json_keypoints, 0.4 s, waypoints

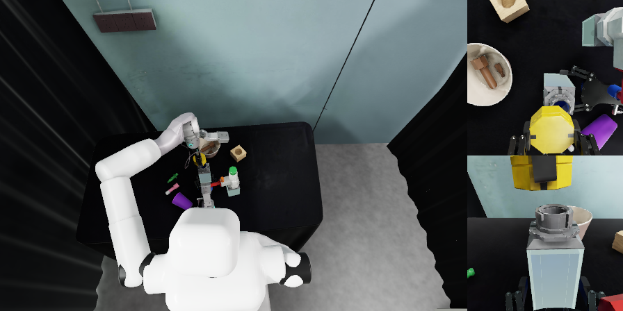R 475 82 39, 97 14 -20, 14 -99 1, 71. L 508 97 182, 1 -7 -100, -98 -20 0, 56. Camera -96 -48 1296, 49 -1 -87, -1 -100 1
{"right": {"points": [358.8, 65.2, 63.1, 468.8, 126.7, 39.1, 481.7, 36.8, 39.8]}, "left": {"points": [506.9, 105.2, 301.5, 471.0, 89.7, 181.9, 545.4, 104.9, 181.7]}}

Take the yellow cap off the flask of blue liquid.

{"right": {"points": [324.4, 26.6, 72.7, 420.6, 108.2, 48.5, 450.6, 21.8, 49.1]}, "left": {"points": [543.7, 154.3, 277.5, 530.9, 142.2, 157.4, 564.3, 153.3, 157.9]}}
